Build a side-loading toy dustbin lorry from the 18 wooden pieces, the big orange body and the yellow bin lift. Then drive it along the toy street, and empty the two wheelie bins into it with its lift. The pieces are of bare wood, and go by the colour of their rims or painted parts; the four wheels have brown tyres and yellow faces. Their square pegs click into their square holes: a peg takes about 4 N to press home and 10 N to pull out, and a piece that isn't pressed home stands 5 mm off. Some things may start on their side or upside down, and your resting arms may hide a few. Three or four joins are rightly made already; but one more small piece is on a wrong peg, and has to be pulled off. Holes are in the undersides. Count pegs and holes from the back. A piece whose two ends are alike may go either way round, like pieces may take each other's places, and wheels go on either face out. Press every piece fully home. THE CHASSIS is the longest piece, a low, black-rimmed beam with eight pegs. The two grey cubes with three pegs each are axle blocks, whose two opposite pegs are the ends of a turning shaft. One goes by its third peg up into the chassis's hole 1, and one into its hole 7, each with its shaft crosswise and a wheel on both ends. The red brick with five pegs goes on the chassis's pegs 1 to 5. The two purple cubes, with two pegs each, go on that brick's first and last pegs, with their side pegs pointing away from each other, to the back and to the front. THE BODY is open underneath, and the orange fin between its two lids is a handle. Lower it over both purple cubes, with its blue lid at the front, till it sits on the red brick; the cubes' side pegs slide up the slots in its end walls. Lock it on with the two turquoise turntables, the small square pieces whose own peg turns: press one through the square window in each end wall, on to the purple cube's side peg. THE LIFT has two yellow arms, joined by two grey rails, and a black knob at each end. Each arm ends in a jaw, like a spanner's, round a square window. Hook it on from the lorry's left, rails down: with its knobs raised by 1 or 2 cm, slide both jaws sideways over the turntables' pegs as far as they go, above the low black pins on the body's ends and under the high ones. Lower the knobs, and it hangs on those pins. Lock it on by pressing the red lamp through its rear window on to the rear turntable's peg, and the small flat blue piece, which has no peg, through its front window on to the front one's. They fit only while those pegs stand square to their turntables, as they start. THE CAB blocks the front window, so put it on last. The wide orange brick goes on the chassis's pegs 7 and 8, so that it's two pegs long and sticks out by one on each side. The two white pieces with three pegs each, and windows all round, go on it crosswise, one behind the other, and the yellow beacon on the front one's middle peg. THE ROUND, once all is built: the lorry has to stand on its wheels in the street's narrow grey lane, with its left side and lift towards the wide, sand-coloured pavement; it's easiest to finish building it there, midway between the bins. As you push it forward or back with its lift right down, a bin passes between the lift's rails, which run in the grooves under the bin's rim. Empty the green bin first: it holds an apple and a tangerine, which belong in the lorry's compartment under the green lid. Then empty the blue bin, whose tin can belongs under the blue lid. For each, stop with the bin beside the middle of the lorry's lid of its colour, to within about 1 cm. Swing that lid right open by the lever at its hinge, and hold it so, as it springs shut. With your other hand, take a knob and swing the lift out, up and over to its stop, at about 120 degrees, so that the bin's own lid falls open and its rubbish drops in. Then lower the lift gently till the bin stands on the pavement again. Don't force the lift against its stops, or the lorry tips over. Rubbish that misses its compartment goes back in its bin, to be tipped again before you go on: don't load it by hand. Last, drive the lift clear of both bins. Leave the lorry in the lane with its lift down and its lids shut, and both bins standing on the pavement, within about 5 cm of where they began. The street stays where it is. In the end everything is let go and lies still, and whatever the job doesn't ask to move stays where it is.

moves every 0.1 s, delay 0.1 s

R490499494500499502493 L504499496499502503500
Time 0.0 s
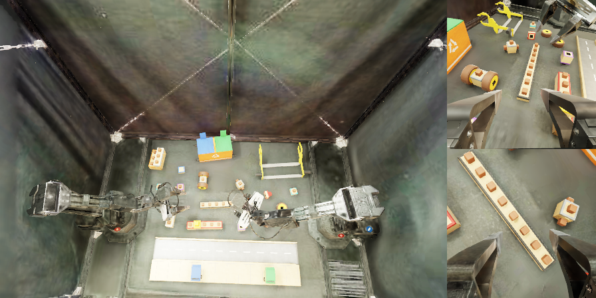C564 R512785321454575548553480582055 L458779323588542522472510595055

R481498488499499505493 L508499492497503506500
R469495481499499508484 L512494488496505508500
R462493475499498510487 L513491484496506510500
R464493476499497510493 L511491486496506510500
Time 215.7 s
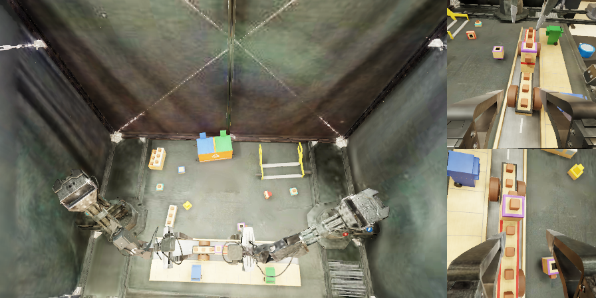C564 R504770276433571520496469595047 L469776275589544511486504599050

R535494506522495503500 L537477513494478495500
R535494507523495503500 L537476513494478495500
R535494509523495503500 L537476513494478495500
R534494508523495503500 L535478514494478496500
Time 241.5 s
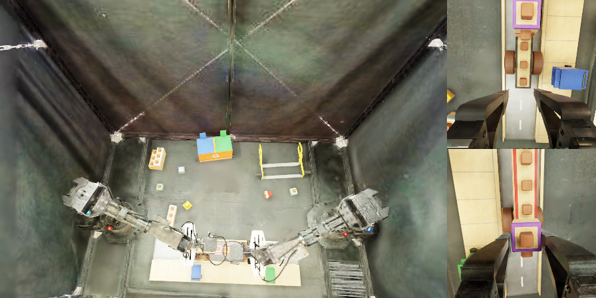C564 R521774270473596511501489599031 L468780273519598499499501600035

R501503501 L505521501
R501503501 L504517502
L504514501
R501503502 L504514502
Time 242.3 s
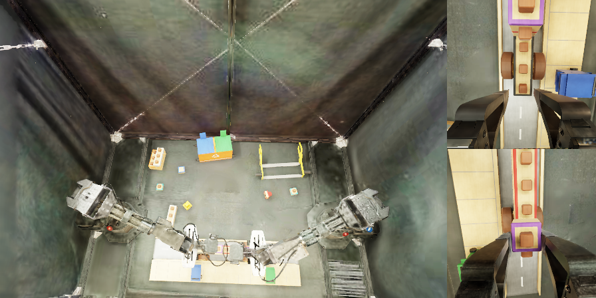C564 R521774270473596511501489599031 L468787273519598500500501600035

L504509502
L504507502502501500466
L502507502502501501466
L502507502502501501480
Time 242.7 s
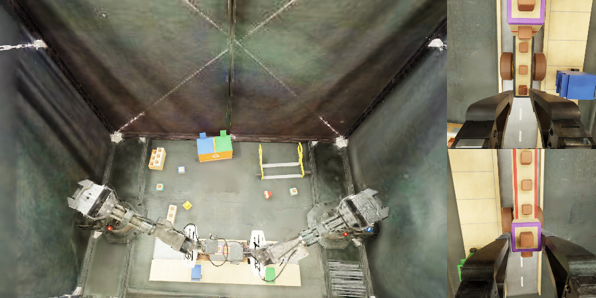C564 R521775270473596511501489599031 L468788273519598500500501600001

L502508501
L504507502
L503507502
L504506502
L504506501
L504505502
L503507501
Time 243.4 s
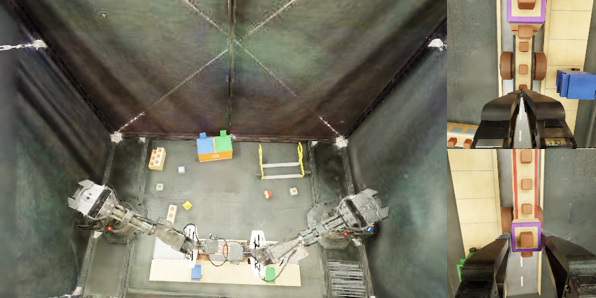C564 R521775270474596511501489599031 L468789273518598500500500600000

L504504501
L504503502
L504503501
L504504502
L503504501
L504503501
L503504501
L503504501
L504503501
L503504502
L504504501
L503504501
L503504502
L503504501
L504503501
L503504502
L503503502
L503504502
L503504501
L503503501
L504503501
L504503502
L503504502
L503503501
L504503500
L503503501
L503503501
L503503501
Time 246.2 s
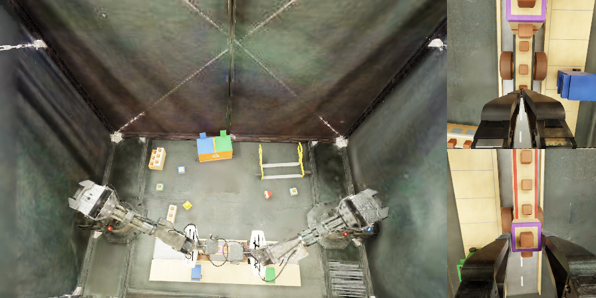C564 R521775270474596511501489599031 L468789273518598500500500600000

L503504501
L503502501501500499528
L504499500501501499528
L504498499500501499520
L503499498
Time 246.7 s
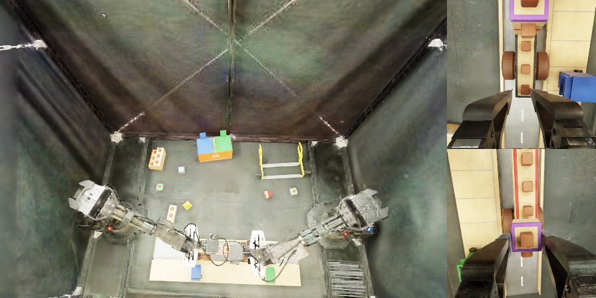C564 R521775270474596511501489599031 L469789274519598501500500600027

L503502497
L503505496501501500500
L502508496
L501508495501503501500
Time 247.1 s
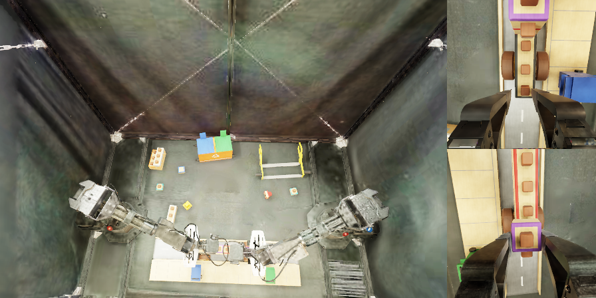C564 R521775270474596511501489599031 L469790274518598501500499600027

L501508494501503500500
L500507495
L500504496
L500503496
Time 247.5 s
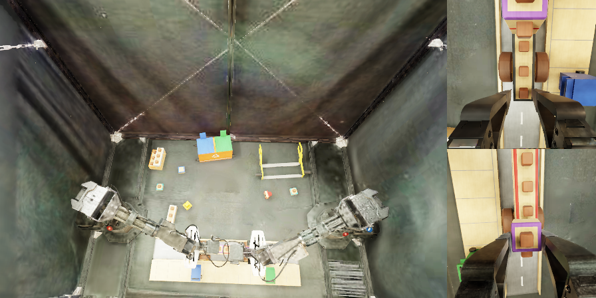C564 R521775270474596511501489599031 L469791273518598501501499600027

L499504497500502501473
L499503496500502501473
L500503498500501500486
L500503499501501500488
